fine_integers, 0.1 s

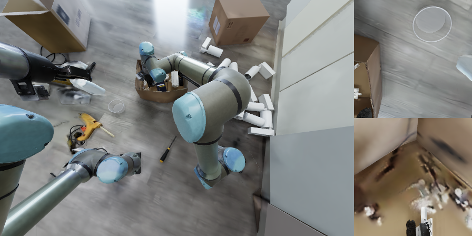R 568 161 80, 1 18 -98, 78 62 12, 5. L 372 367 423, 46 1 -89, -2 100 1, 88. Camera 76 6 771, 29 -6 -96, -7 -100 4
56835,16061,7981,-13138,-27640,-2505,548,37240,36713,42269,-181,26582,154,8751

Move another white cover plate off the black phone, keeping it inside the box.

56130,16618,7921,-10499,-28442,-3356,0,37240,36713,42271,-181,26581,154,8760
